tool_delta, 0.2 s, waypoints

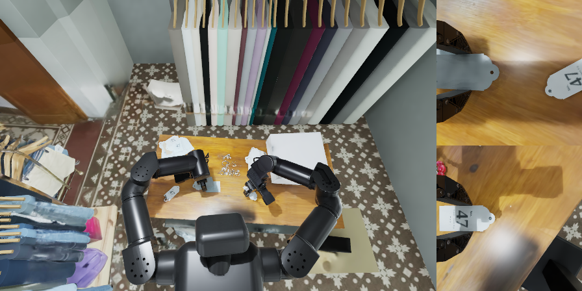R 191 1233 348, 0 100 -1, -86 0 -51, 43. L -81 1249 400, 5 100 0, -28 2 96, 59. Camera 1285, 0 89 46, 100 -1 0

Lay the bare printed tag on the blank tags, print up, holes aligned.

R500500500500500500496 L453483498499504524495
